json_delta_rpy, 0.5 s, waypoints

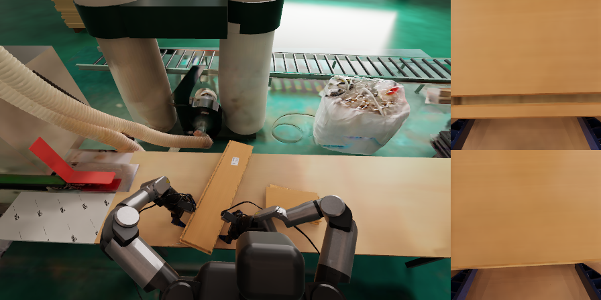R 318 93 13, 24 63 -74, 94 -35 1, 101. L 362 276 19, -13 -46 -88, -95 32 -2, 101. Camera -48 62 1046, 65 4 -76, 4 -100 -1

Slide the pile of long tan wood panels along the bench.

{"right": {"position": {"x": -24.3, "y": 16.6, "z": 7.4}, "rotation": {"roll": 1.5, "pitch": 0.2, "yaw": 0.8}, "grip": 1.00}, "left": {"position": {"x": -26.3, "y": -1.6, "z": 0.2}, "rotation": {"roll": -0.6, "pitch": 1.5, "yaw": -0.5}, "grip": 1.00}}
